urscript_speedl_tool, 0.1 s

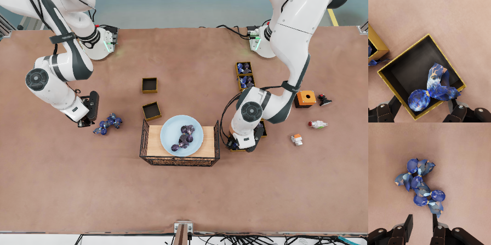R -459 818 324, 0 100 0, 7 0 -100, 33. L 228 920 247, 3 100 -2, -54 0 -84, 74. Camera 934, -2 94 35, 100 2 0

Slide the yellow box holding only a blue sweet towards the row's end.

speedl(in_tool([0.000, 0.000, 0.000, 0.00, 0.00, 0.00]), a=5) # right
rq_move(161) # right
speedl(in_tool([0.018, 0.025, -0.002, -0.01, 0.00, -0.04]), a=5) # left
rq_move(46) # left
